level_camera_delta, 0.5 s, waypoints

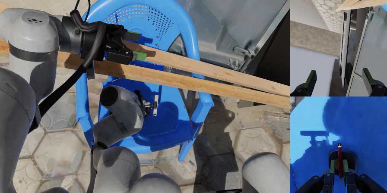R 33 1017 485, 35 88 31, -6 36 -93, 20. L 18 542 445, 95 30 9, -17 28 95, 91. Camera 1024, 4 88 47, 100 -5 0

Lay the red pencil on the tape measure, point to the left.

R495477482500499502499 L500500500500500500499
